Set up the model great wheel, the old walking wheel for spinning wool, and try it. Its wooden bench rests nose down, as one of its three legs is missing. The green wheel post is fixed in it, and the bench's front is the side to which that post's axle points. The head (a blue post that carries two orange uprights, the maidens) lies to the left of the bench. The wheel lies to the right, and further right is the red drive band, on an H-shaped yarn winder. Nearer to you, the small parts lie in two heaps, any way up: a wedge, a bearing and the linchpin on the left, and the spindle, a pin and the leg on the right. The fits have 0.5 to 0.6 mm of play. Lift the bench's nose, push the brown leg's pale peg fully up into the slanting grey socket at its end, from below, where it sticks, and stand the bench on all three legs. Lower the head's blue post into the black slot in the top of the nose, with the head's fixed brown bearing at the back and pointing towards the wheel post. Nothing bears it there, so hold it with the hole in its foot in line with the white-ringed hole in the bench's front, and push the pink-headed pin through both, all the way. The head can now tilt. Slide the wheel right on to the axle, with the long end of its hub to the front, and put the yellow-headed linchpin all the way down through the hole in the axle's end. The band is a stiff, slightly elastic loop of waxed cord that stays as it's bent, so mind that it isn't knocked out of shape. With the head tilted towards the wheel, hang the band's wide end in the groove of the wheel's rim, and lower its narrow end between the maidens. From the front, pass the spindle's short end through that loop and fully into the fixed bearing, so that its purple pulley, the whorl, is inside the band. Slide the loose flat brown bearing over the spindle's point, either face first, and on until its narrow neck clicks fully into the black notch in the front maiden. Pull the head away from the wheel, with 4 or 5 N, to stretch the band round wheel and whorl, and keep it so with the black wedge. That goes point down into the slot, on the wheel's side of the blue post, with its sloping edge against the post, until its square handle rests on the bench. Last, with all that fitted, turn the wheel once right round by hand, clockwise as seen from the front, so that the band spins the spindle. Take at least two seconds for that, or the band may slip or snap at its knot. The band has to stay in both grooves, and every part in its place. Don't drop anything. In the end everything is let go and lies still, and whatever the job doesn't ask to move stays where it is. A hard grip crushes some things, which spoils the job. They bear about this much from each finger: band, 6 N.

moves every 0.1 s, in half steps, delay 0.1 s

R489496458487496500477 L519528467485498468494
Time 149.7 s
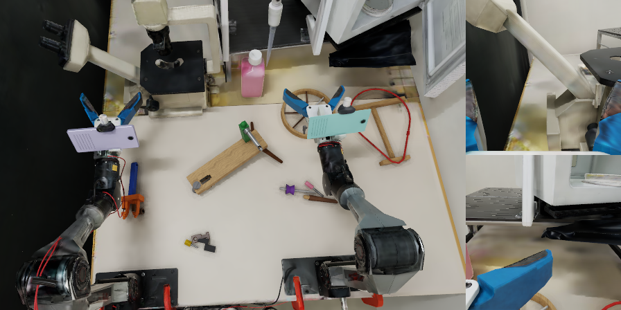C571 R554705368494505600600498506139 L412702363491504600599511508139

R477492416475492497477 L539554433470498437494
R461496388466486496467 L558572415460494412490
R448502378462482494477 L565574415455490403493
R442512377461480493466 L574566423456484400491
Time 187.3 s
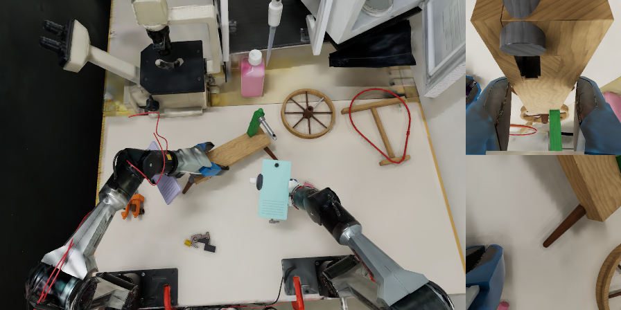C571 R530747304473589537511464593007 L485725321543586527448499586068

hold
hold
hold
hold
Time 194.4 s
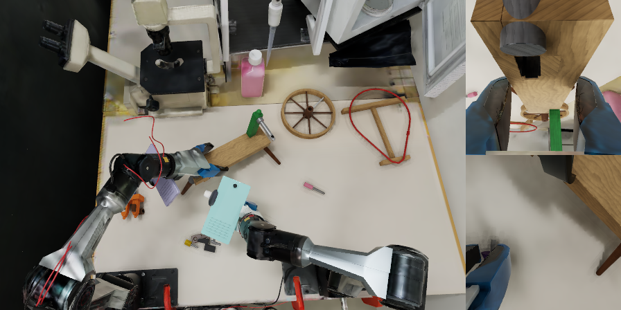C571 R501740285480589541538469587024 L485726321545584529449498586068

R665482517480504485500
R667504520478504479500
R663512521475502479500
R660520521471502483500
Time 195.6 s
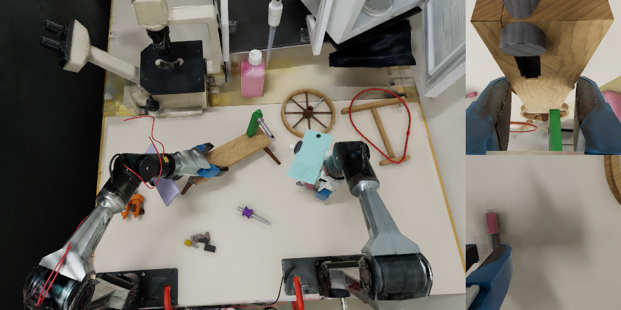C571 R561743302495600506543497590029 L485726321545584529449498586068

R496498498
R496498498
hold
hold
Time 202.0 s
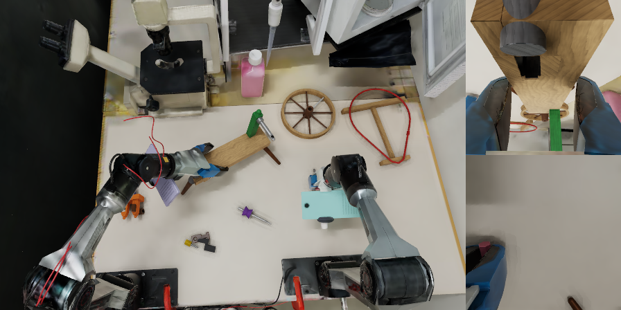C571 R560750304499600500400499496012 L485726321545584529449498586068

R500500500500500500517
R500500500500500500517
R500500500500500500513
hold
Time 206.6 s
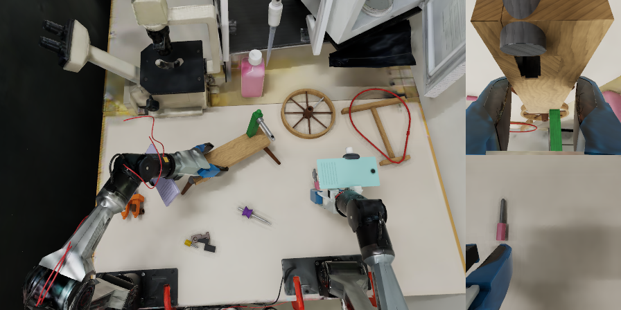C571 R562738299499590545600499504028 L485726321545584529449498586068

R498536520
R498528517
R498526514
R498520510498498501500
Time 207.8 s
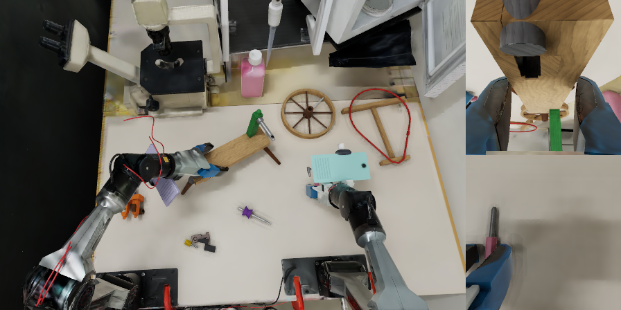C571 R561748304499590544600499505028 L485726321545584529449498586068

R500506497
R500506497
R499506498
R502504499
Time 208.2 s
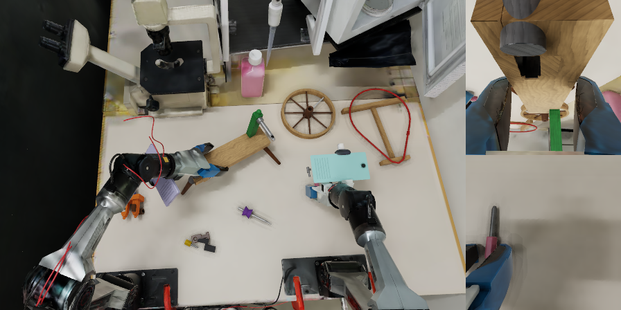C571 R561748304498590544600499506028 L485726321545584529449498586068

hold
hold
R500500500500500500471
R500500500500500500471
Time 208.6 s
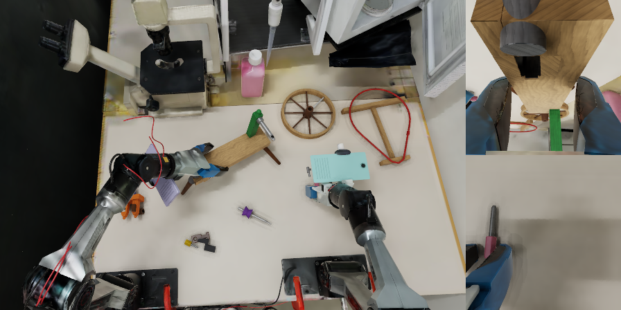C571 R561748304498590543600499506021 L485726321545584529449498586068

R500500500500500500486
R500500500500500500488
R500500500500500500488
R500500500500500500488
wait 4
R494478502503498500490 L500500500500500500523
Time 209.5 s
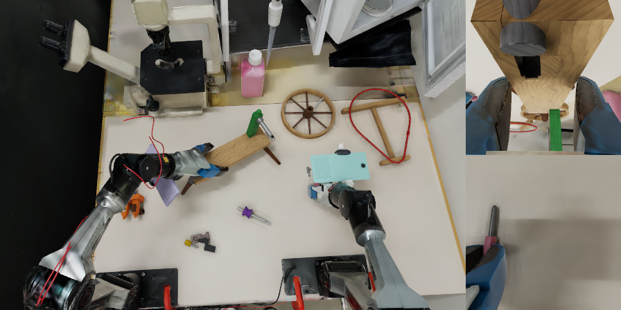C571 R561748304498590543600499506012 L485726321545584529449498586068

R488458504507496499490 L500500500500500500523
R449440510524480501490 L500502500500500500519
R411428517542464502490 L492536493492500506500
R388424508552450502490 L489530486489500509500
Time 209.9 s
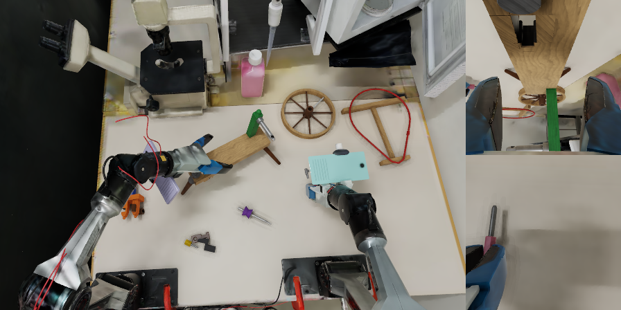C571 R556743305495587549599499512012 L487719323549580534447496585089

R383426494554446503490 L489506486491502508500
R382422487552444507490 L485476484495506509500
R382418487550446511490 L483456485500512513500
R380416488545448515490 L447458476517532527490
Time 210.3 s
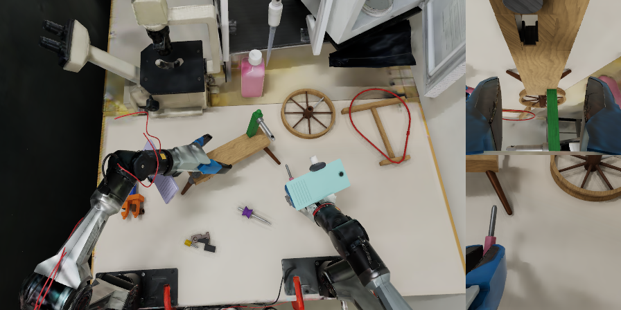C571 R538733303475570566591495541012 L486716323547582532448497585089

R379414487543452519490 L414466463531550542490
R377412484537456524490 L380484453539568558484
R377412481534460527490 L362498446543576566488
R378412475528464532490 L356514441537580568484
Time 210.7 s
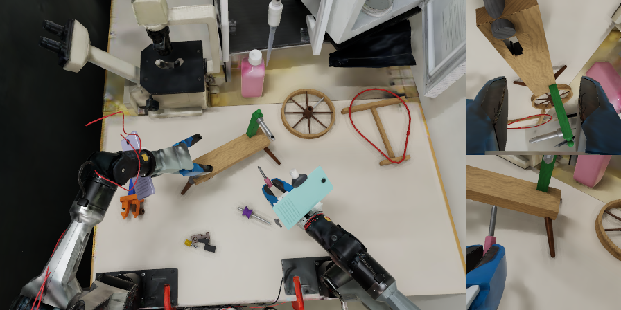C571 R518723301450553569578492562012 L474708318540584536474473593072

R378412469523464535490 L352526437532582572489
R378412459520464538490 L353544428525582572484
R379414451516464539490 L353554425519582572488
R417438464510476528490 L359564423515586570493
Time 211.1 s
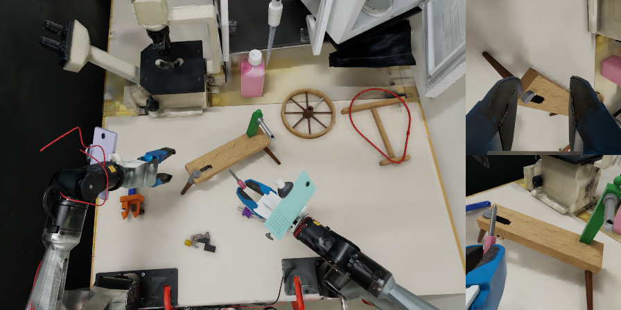C571 R499710296429534562565497576012 L452708310525587542528452583051

R455458479507486518490 L363572425511588571500
R483476491503494507490 L374584429509592569500
R491486495502496506490 L388592436508592565500
R492486496 L404606457513594561500
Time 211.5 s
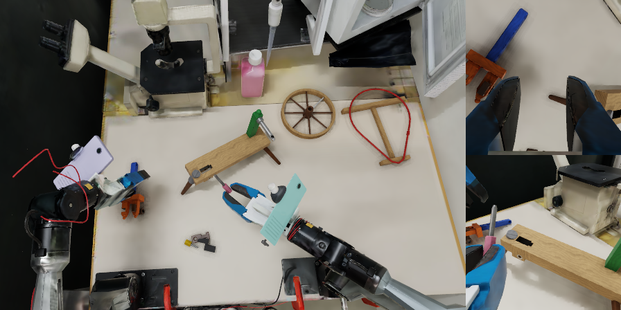C571 R492706293422526558560500580012 L430718299512590542577466553047

R492486496 L418616474516594559500
R493486498 L449584487511566540500
R496490501 L474546493505536522500
R498494501 L492518496500514510500
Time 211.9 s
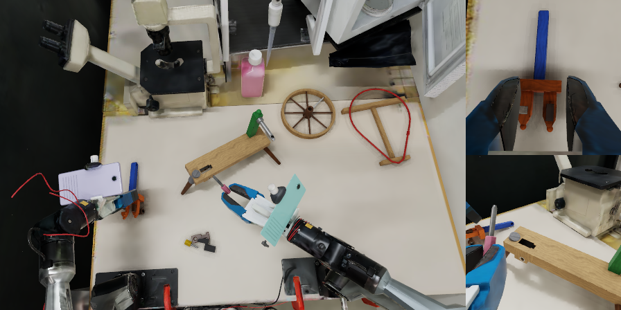C571 R491705292421525557559500581012 L418733294506589545599487511047

R498494501 L498510494498506504500
L500514490
L500516487494504502500
L501514489
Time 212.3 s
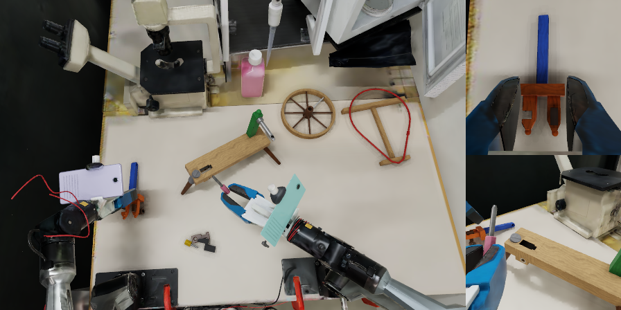C571 R491704292421524556558500581012 L418733295506588546599489508047

L499510493
L498508494
L499506496
L499504496
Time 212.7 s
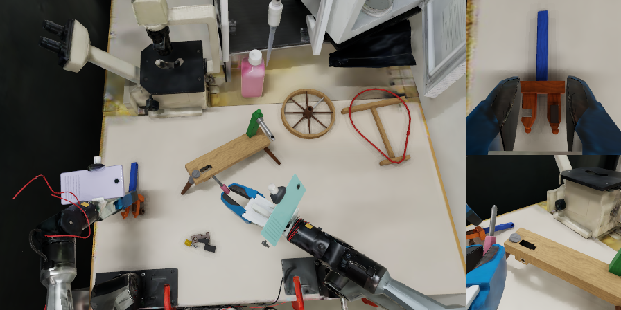C571 R491704292421524557558500581012 L418734294506589546599489508047

hold
hold
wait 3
L501520514
L501534527
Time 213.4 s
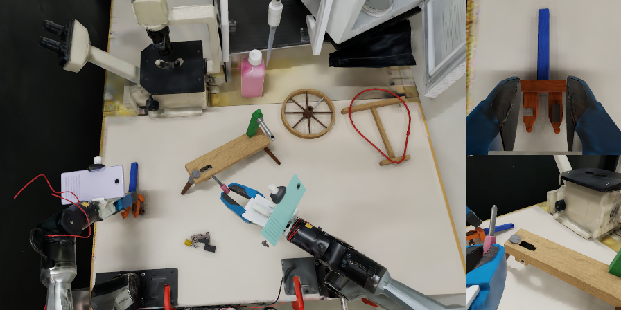C571 R491704292421524557558500581012 L418734294506589545599490507047

L499536534
L498530535
L501524533
L502524524
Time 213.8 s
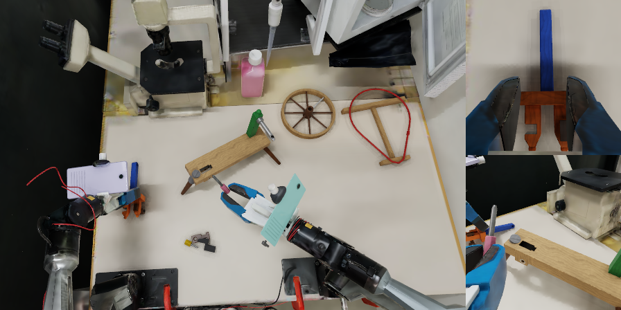C571 R491704292421524557558500581012 L417739298506590544599490507047

L501526517
L501516514
L503512513
L504510515
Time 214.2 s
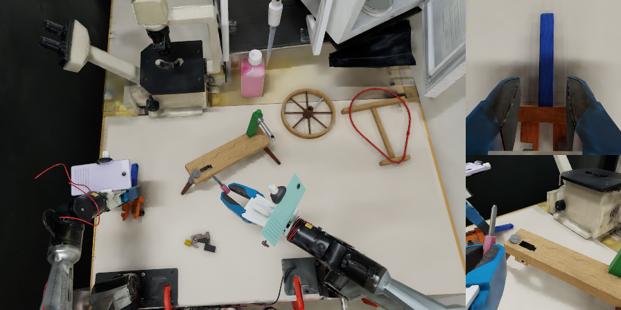C571 R491704292421524557558500581012 L417744300505590543599491507047

L504512515
L504512517
L501506514
L502502512
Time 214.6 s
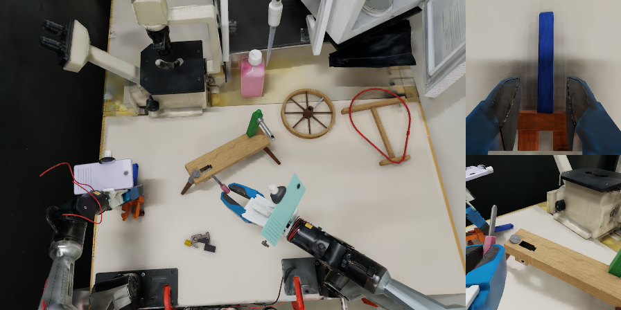C571 R491704292421524557558500581012 L418746301506590543599491507047

L502498509
L502498509
L502496509
L502496509
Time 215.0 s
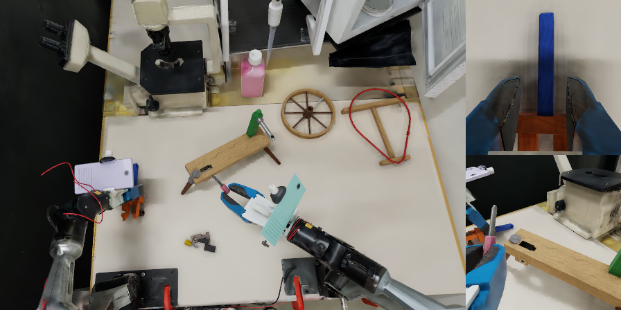C571 R491704292421524557558500581012 L418747302506590543599491507047

L502496506
L501498504
hold
hold
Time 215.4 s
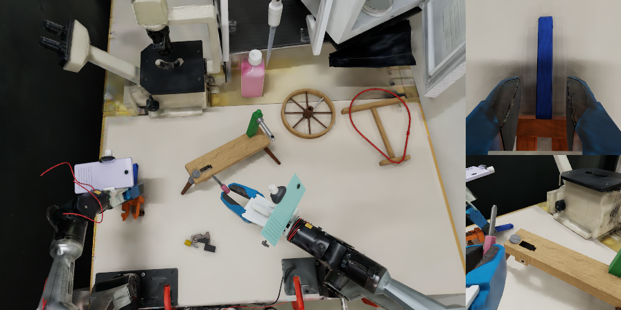C571 R491704292421524557558500581012 L418746303506589544599490507047

L500500500502500499460
L500500500502500499460
L499500498502498499468
L497498500500498500486
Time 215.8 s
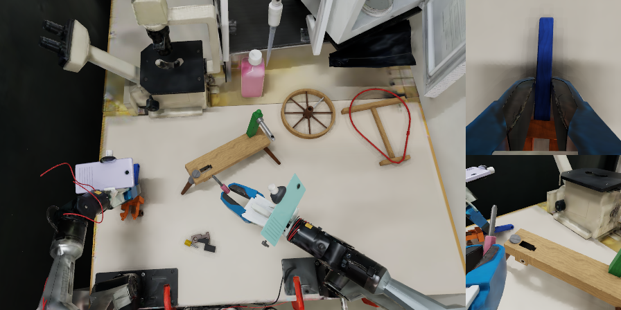C571 R491704292421524557558500581012 L419747303507589545599489506015

L497498500500498500486
L497498500500498500486
hold
hold
hold
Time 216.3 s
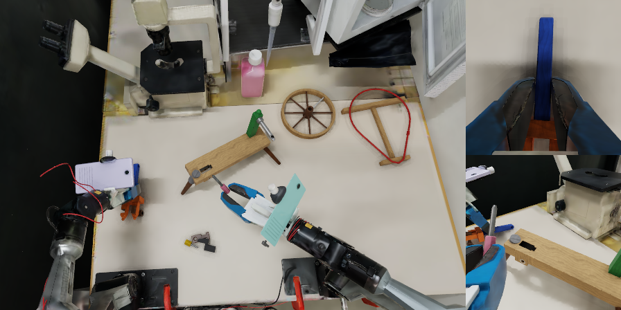C571 R491704292421524557558500581012 L419747303507589545599489507015

hold
L499476498
L502454499
L528440500496484483490
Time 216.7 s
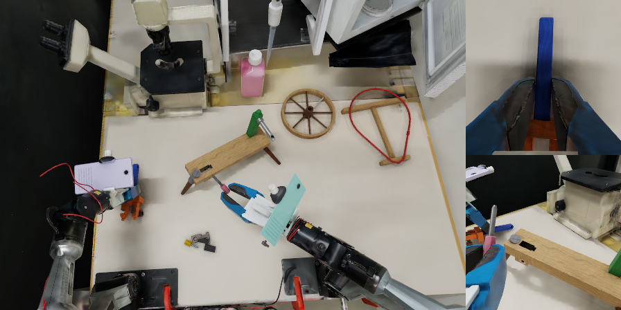C571 R491704292421524557558500581012 L418745302506589544599489508015

L555438505494470467490
L582438509487450449490
L601434514486440437490
L608424523482434430490
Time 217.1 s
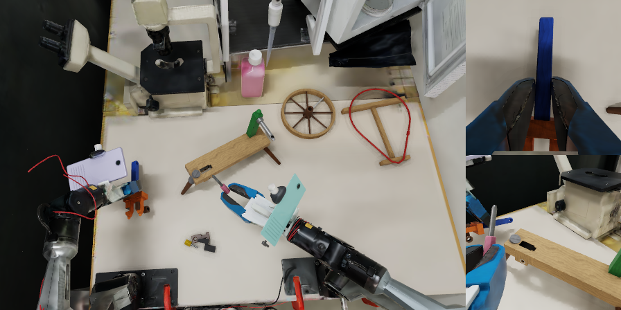C571 R491704292421524557558500581012 L425736303512590543592474528015

L611420529480432427490
L607412535477434423490
L605406539476434422490
L605400539472436420490
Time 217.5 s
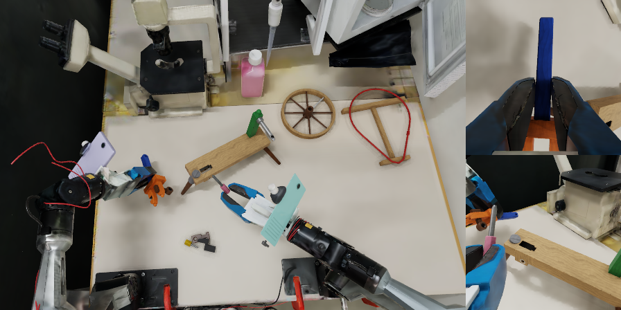C571 R491704292421524557558500581012 L440723309529586543559449562016

L604398540469438420490
L604404534463442419490
L608410529458444418490
L615426516450448422490
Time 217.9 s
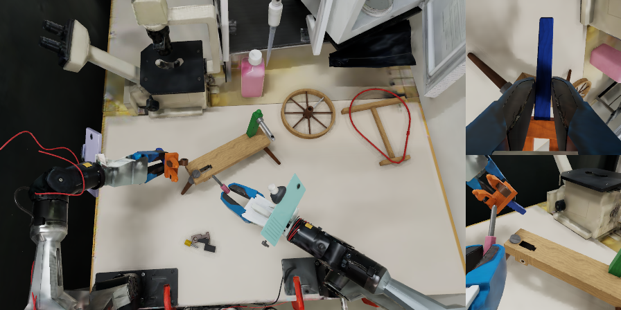C571 R491704292421524557558500581012 L453708316547577543509447584016

L619438505444452424490
L624462488435456429490
L625480474429460434490
L590492474448474454490
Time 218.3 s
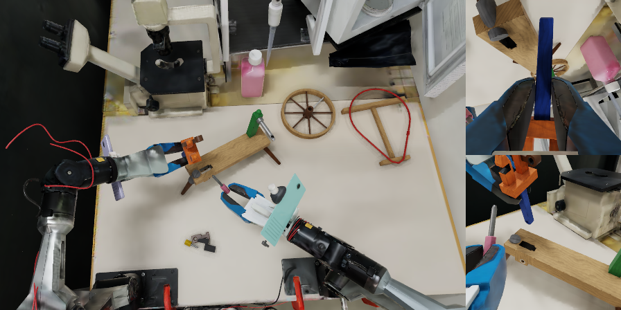C571 R491704292421524557558500581012 L470701317563568538468478592016

L552496484472488474490
L525492496490496488490
L517492499497500493490
L516492497497500493490
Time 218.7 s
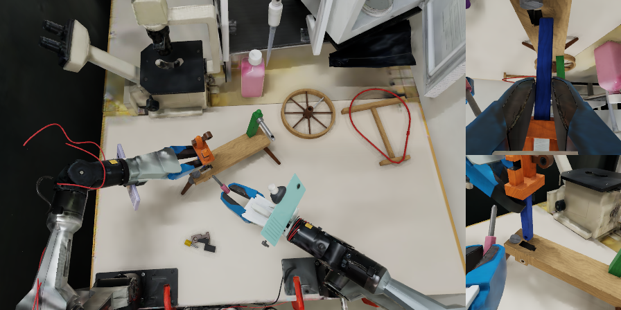C571 R491704292421524557558500581012 L476701315568566533458498591016

L516492497497502493490
L512494498498502494490
L509496498
L504496499
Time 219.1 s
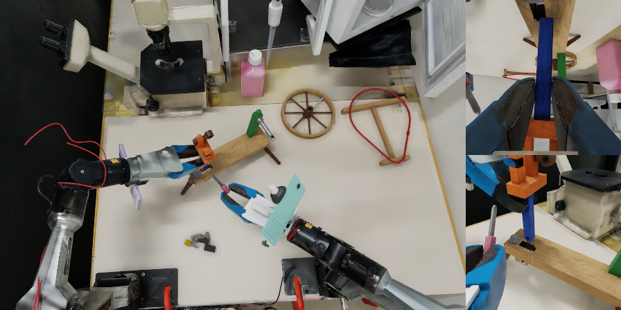C571 R491704292421524557558500581012 L478701315569564532458500591016

L503498497
hold
hold
L502502499498498501490
L502504499497496500490
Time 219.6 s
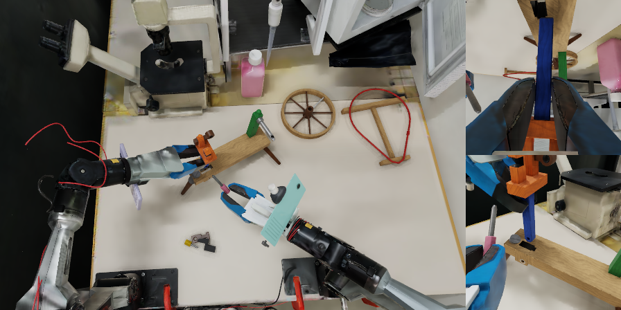C571 R491704292421524557558500581012 L478701315570564532458500591016

L502506499496494498490
L500510500494492499490
L500510500496490498490
L500508503497488500490
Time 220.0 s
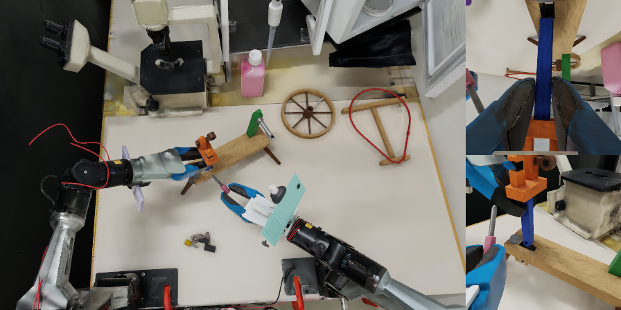C571 R491704292421524557558500581012 L480702314570564530457504590016

L497504505500490500490
L495498507500494500490
L493498508
L495496507
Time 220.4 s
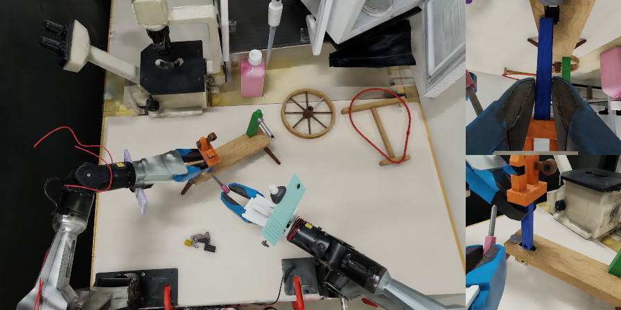C571 R491704292421524557558500581012 L480703313570564531455506589016

L494496505
L494496505
L494498505
L494498505
L494498505
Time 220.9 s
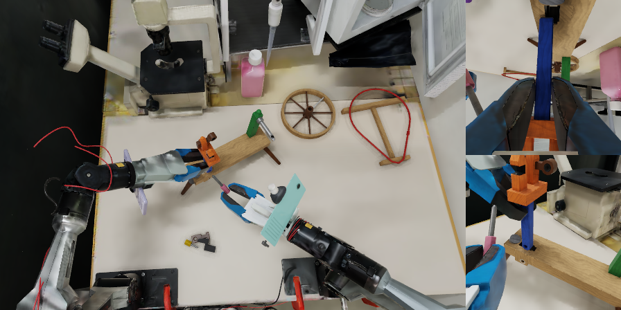C571 R491704292421524557558500581012 L480703314570564532454506589016

L495498504
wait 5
L498500504503498500490
L497500505
L497502503
L499504498
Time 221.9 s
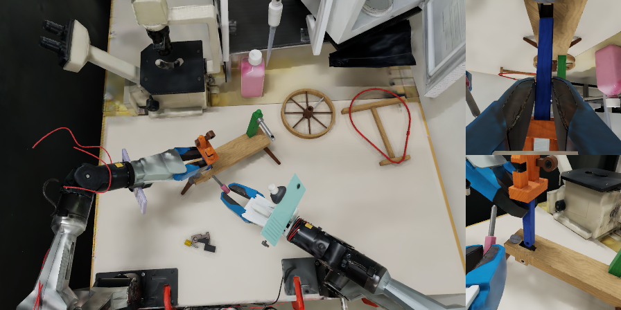C571 R491704292421524557558500581012 L479702315569564534453504588016

L500506497
L502506496
L502506496
L502504496
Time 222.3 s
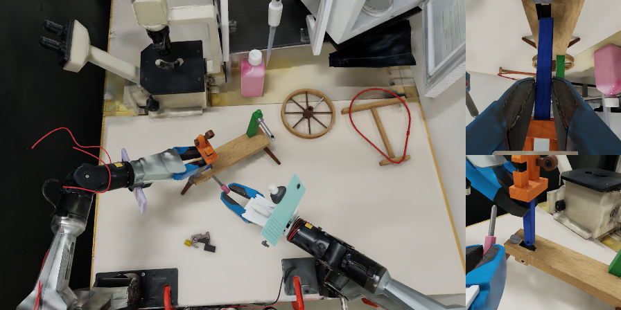C571 R491704292421524557558500581012 L479702315569564534453504588016

L502504496
hold
hold
hold
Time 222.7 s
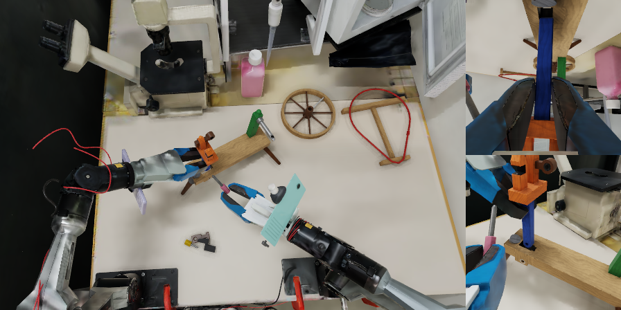C571 R491704292421524557558500581012 L479703315569565534453504588016

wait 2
L501500502
L500504500
L500508500
L499510498
L500506500
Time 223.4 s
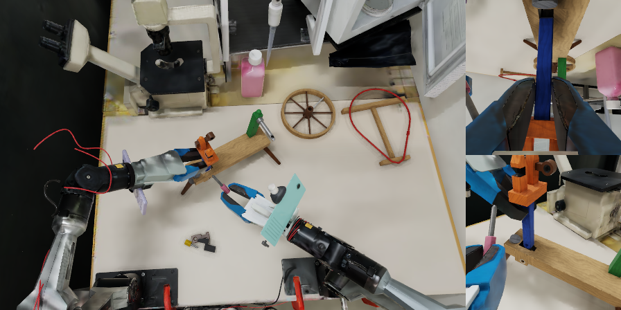C571 R491704292421524557558500581012 L479704314569564533453504588016

hold
hold
hold
L498508501
L497516500
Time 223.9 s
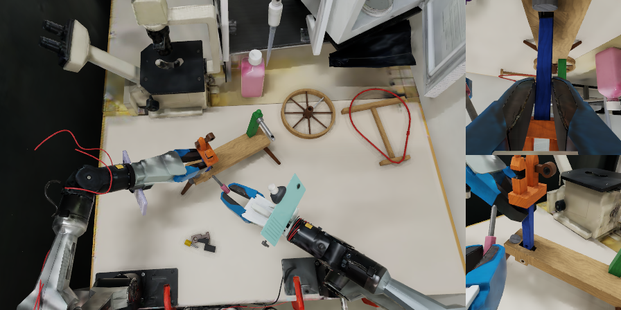C571 R491704292421524557558500581012 L479705314569564534453504588016

L497524500
L497526500
L497518500
L499518498
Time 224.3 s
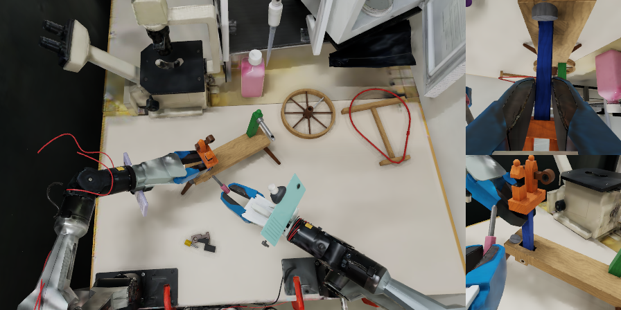C571 R491704292421524557558500581012 L479707314569564534453503588016

L499520498
L497520500
L497520500
L499522498
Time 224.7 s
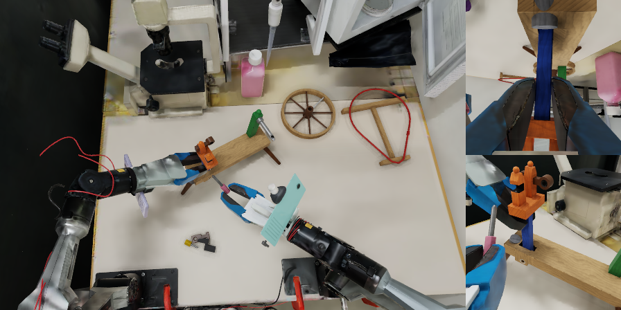C571 R491704292421524557558500581012 L478709314569564534453503588016

L500522500
L500518500
L500512500
L500508500
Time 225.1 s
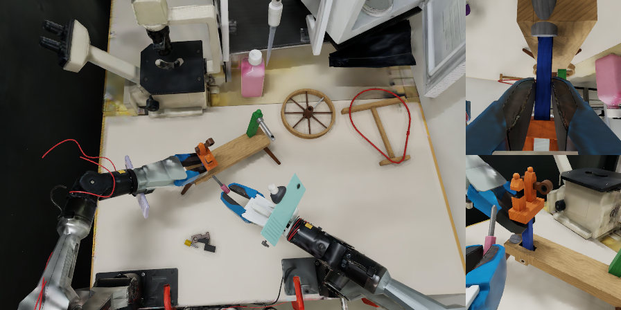C571 R491704292421524557558500581012 L478711314569564534453503588016

L500508500
L500508500
L500506500
hold
hold
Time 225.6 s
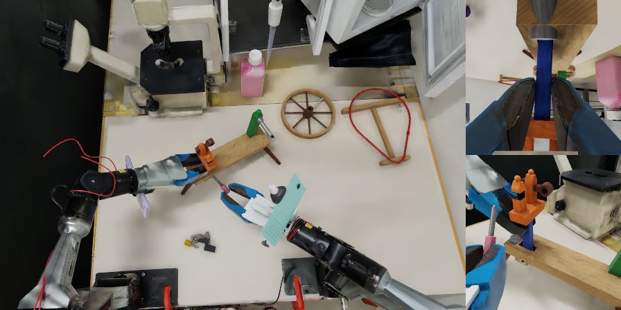C571 R491704292421524557558500581012 L478712314569564534453504588016

hold
hold
L499502498
L499502498
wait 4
R495518494487500490490
R490534488475500482490
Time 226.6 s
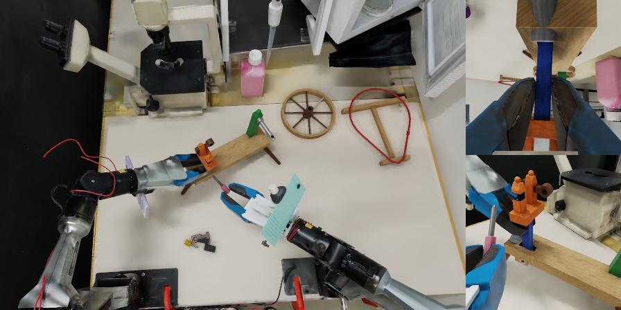C571 R491704292421524557559500581012 L478712314569564534453504588016

R492564486457508468490
R494586487442514459490
R503598497434524456490
R508604504431530455490
